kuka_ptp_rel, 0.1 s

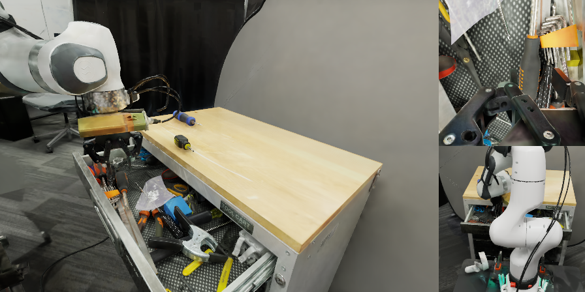R joints 4 15 16 -139 -14 157 -45, 468 187 -50, 6 0 -100, -98 21 -6, 46. Camera 320 -367 265, 62 67 -41, 75 -65 7

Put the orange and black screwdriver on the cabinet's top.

PTP_REL {A1 0.33, A2 1.05, A3 -0.49, A4 0.40, A5 -0.65, A6 0.61, A7 0.46}
GRIP(46.3)
